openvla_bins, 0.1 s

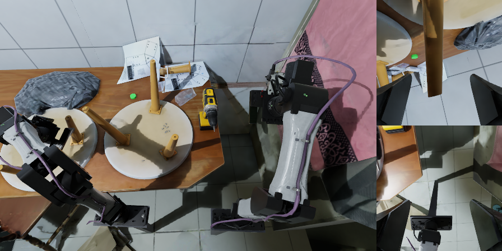R 255 -18 677, 0 1 100, 100 4 0, 87. L -511 5 815, -6 4 100, -91 -41 -4, 86. Camera 891, 1 -51 -86

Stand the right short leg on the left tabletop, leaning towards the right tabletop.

128 128 128 128 128 128 255 128 128 127 128 128 128 254
